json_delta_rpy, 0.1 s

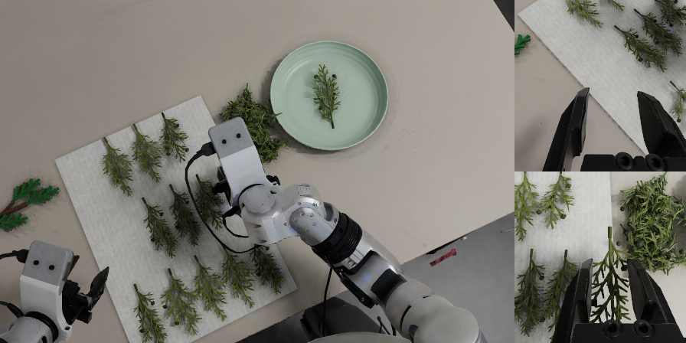R 356 -11 69, 70 3 -71, 4 -100 1, 29. L 283 231 88, 55 -49 -67, -66 -75 1, 42. Camera 89 54 926, 27 -11 -96, -36 -93 0

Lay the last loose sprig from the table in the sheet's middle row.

{"right": {"position": {"x": -0.8, "y": 1.2, "z": -1.6}, "rotation": {"roll": -0.1, "pitch": 0.3, "yaw": -0.1}, "grip": 0.00}, "left": {"grip": 0.52}}
